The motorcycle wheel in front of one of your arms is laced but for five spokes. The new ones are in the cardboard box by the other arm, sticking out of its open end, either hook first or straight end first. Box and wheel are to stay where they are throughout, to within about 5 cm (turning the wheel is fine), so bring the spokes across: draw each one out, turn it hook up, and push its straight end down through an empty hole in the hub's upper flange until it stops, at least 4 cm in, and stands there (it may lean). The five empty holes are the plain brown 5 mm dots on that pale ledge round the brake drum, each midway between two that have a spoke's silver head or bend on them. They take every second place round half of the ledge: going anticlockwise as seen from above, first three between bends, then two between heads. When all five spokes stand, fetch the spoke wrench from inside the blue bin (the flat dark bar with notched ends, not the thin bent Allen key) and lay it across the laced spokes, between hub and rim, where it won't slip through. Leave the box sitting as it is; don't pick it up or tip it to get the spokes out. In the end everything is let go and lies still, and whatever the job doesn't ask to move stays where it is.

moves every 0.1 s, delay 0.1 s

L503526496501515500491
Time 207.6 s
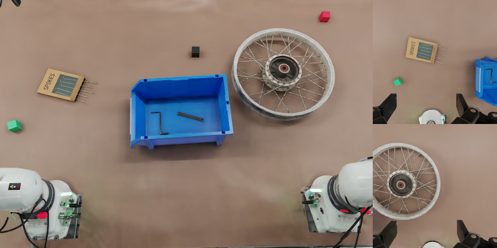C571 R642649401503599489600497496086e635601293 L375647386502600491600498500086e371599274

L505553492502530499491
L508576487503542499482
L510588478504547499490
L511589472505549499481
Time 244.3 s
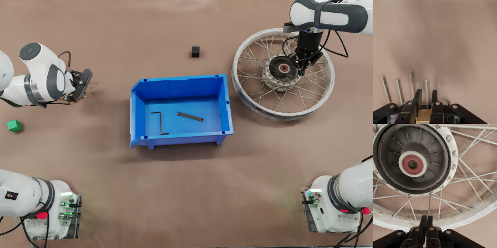C571 R612730381509589455598500520002e628609311 L386763375502600506467506406016e377607301

R500498499 L499502502
L499502501
hold
hold
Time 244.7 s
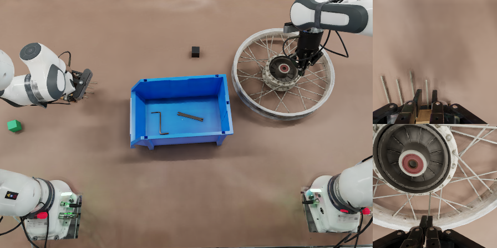C571 R612730381509589455598500520002e628608310 L386763375502600506467506406016e377607302

hold
hold
hold
hold
hold
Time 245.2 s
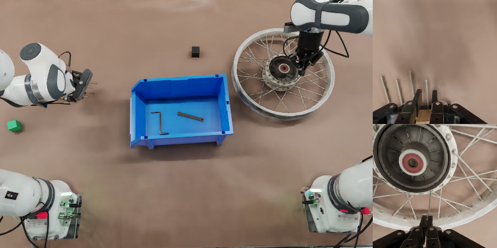C571 R612730380509589455598500520002e628608310 L386763375502600506467506406016e377607302

R500502501
R500502501
R500502501
R500502501
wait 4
R499511502
R499512503
R499511503
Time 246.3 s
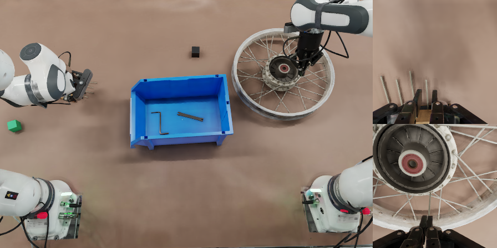C571 R612731381509589456598500520002e628608310 L386763375502600506467506406016e377607302

R499510504
R499509505
R499508506
R498508506
R498507507
R498506508
R498506509
R498505509
R498505510
R498505511
R497505512
R497505512
R497505513
R497505512
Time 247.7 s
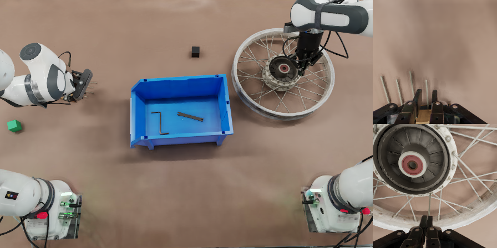C571 R612731381509589456598500520002e628608310 L386763375502600506467506406016e377607302

R498506511
R498506510
R498505510
R500500500
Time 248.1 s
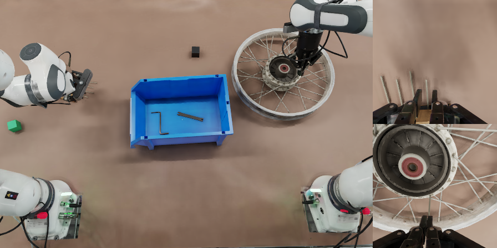C571 R612732382508589456598500520002e628609311 L386763375502600506467506406016e377607302

R500500500
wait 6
R500497500
R500494499
R501494498
R501494496
R501494495
R502494494
R502495494
R502495493
R502496494
R502497494
R502497494
R502497494
R501497494
R501497494
R501496494
R501496494
R501496494
R501496494
R501496494
R501497494
R501497495
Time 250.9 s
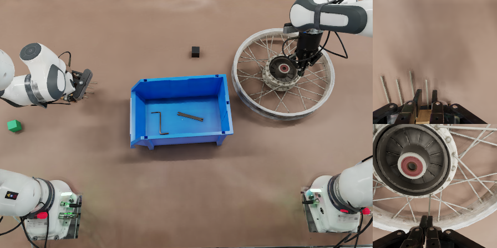C571 R612731381509589456598500520002e628608311 L386763375502600506467506406016e377607302

R501498495
R500499496
R500500497
R500501497
